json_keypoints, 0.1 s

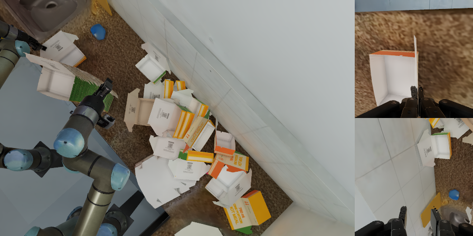R 593 30 637, 67 38 -64, -74 33 -58, 36. L 551 670 169, 25 -32 -91, 18 94 -28, 2. Camera 564 -340 1495, 11 9 -99, 62 -78 0
{"right": {"points": [512.7, -15.9, 713.5, 613.8, 21.1, 653.7, 572.0, 39.4, 620.8]}, "left": {"points": [520.5, 707.8, 278.5, 552.7, 680.3, 165.7, 548.7, 659.1, 171.9]}}

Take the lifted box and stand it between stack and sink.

{"right": {"points": [512.6, -15.8, 713.5, 613.7, 21.2, 653.5, 572.1, 39.4, 620.8]}, "left": {"points": [519.8, 707.2, 268.0, 554.9, 695.4, 150.5, 544.8, 642.7, 166.1]}}
